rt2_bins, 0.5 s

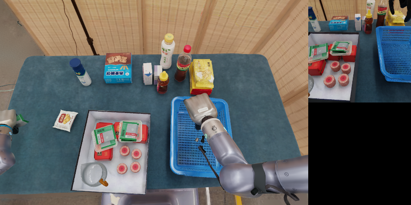R 403 -201 219, -4 17 -98, 98 21 0, 69, tips -22 81 126, -36 138 136, -34 80 85, -48 80 71, -62 79 58. L 494 529 68, -7 16 -98, 96 27 -2, 5, tips -9 95 107, 8 108 136, 19 78 94, 34 77 79, 51 79 68. Camera 199 -22 831, 41 -7 -91, -12 -99 2

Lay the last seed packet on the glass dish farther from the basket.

0 128 129 128 128 128 128 69 128 128 128 128 128 128 128 128 128 128 128 128 128 128 128 125 119 136 128 128 125 255 128 128 128 128 128 128 128 128 128 128 128 128 128 128 128
